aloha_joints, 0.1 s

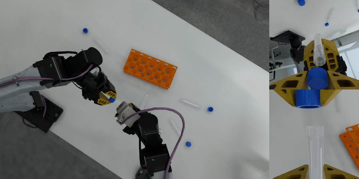R joints 46 68 44 -17 -21 -28, 195 -24 169, 23 76 -61, 97 -18 14, 13. L joints -34 76 63 -44 44 -112, 197 40 216, -7 -80 -60, 92 -29 28, 20. Camera 211 -50 971, 8 5 -100, 55 -84 0
[-0.591, 1.333, 1.096, -0.763, 0.776, -1.957, 0.21, 0.801, 1.193, 0.770, -0.295, -0.375, -0.483, 0.14]

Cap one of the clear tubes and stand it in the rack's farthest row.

[-0.611, 1.354, 1.091, -0.729, 0.743, -1.989, 0.08, 0.801, 1.193, 0.770, -0.295, -0.375, -0.483, 0.00]
